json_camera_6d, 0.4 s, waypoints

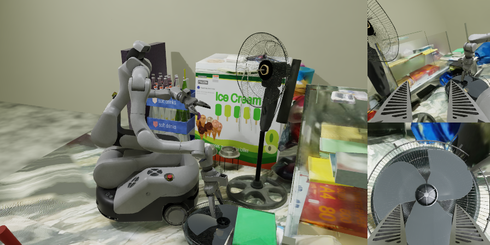R 185 473 1765, 24 94 23, -42 31 -85, 119. L 134 -81 2207, 59 43 -68, -79 46 -40, 95. Base. Head -18 31. Camera 1312, 0 -94 -34
{"right": {"position": [0.185, 0.473, 1.765], "rotation": [0.874, -0.104, -0.474, -0.424, 0.313, -0.850], "gripper": 0.119}, "left": {"position": [0.134, -0.081, 2.207], "rotation": [-0.146, -0.776, -0.614, -0.792, 0.463, -0.398], "gripper": 0.095}, "base": [0.000, 0.000, 0.000], "head": [-0.322, 0.542]}

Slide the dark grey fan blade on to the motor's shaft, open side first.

{"right": {"position": [0.217, 0.542, 1.782], "rotation": [0.840, -0.075, -0.538, -0.495, 0.302, -0.815], "gripper": 0.119}, "left": {"position": [0.134, -0.081, 2.206], "rotation": [-0.147, -0.776, -0.613, -0.792, 0.464, -0.398], "gripper": 0.095}, "base": [0.000, 0.000, 0.000], "head": [-0.322, 0.542]}
